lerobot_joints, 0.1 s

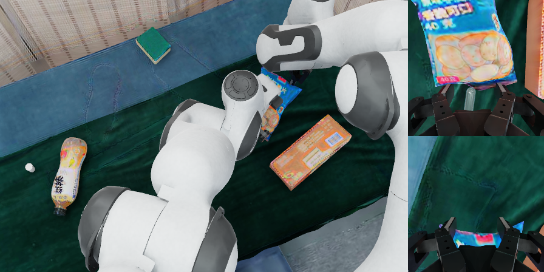R joints -26 55 9 -98 -5 148 -1, 594 -413 80, -6 12 -99, -87 -50 -1, 60. L joints -41 65 -5 -83 -1 156 -17, 496 -271 74, 5 -16 -99, -94 -34 1, 60. Camera 139 6 1252, 30 -13 -94, -39 -92 0
{"right_j1.pos": -25.9, "right_j2.pos": 55.5, "right_j3.pos": 9.2, "right_j4.pos": -98.4, "right_j5.pos": -4.6, "right_j6.pos": 147.6, "right_j7.pos": -1.4, "right_grip.pos": 71, "left_j1.pos": -41.3, "left_j2.pos": 64.6, "left_j3.pos": -4.7, "left_j4.pos": -83.4, "left_j5.pos": -1.3, "left_j6.pos": 156.3, "left_j7.pos": -16.7, "left_grip.pos": 71}

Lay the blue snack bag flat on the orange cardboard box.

{"right_j1.pos": -26.1, "right_j2.pos": 53.9, "right_j3.pos": 9.6, "right_j4.pos": -99.8, "right_j5.pos": -4.3, "right_j6.pos": 146.9, "right_j7.pos": -1.4, "right_grip.pos": 71, "left_j1.pos": -41.4, "left_j2.pos": 63.2, "left_j3.pos": -4.7, "left_j4.pos": -84.5, "left_j5.pos": -1.4, "left_j6.pos": 156.4, "left_j7.pos": -16.9, "left_grip.pos": 71}
